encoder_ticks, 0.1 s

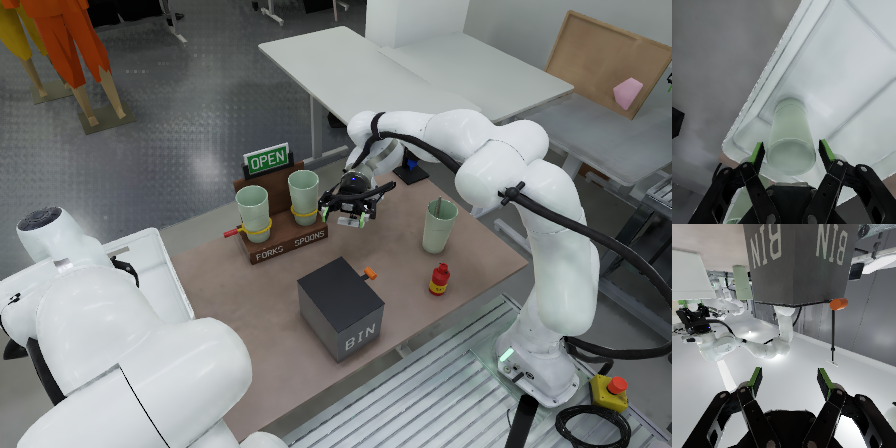R joints 30 30 -24 -101 78 52 46, 415 -66 247, -70 71 11, -71 -70 1, 83. L joints 22 -6 -13 -128 -1 122 -27, 500 492 139, -1 0 -100, 64 -77 -1, 83. Camera -182 337 982, 59 -38 -72, -54 -84 1
2389,2390,1777,895,2937,2643,2575,83,2300,1981,1906,597,2039,3436,1737,83

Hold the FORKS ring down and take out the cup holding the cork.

2396,2371,1771,899,2915,2667,2564,83,2300,1974,1906,607,2038,3418,1738,83
